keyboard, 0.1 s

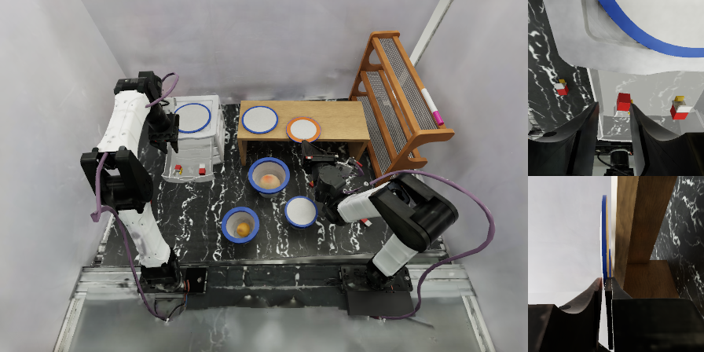R 124 664 506, 1 1 100, 1 100 -1, 4. L -318 671 505, 1 99 17, 100 -2 6, 28. Camera 846, -2 86 51, 100 2 0

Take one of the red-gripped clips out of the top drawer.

R> a4 r3 s9 i1 q1 l7 x4 L> d19 f5 s8 i1 e1 x1
